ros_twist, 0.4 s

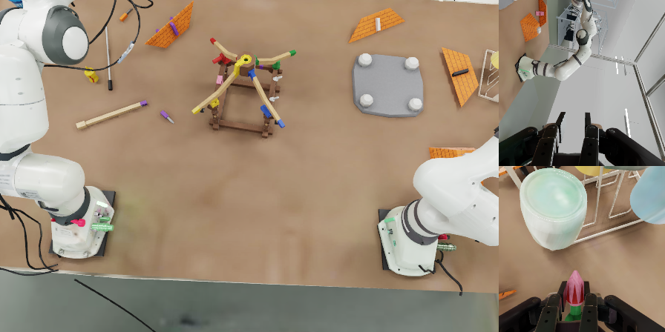R 491 -1057 53, 20 30 -93, 82 -57 -1, 26. L 536 83 492, -63 -78 3, 19 -11 98, 29. Camera -262 -6 1205, 35 0 -94, 5 -100 2

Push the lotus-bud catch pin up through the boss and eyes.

right_twist: {linear: {x: -0.002, y: 0.001, z: 0.070}, angular: {x: 0.00, y: 0.00, z: 0.00}}
right_gripper: {position: 0.000}
left_twist: {linear: {x: 0.000, y: 0.000, z: 0.000}, angular: {x: 0.00, y: 0.00, z: 0.00}}
left_gripper: {position: 0.029}
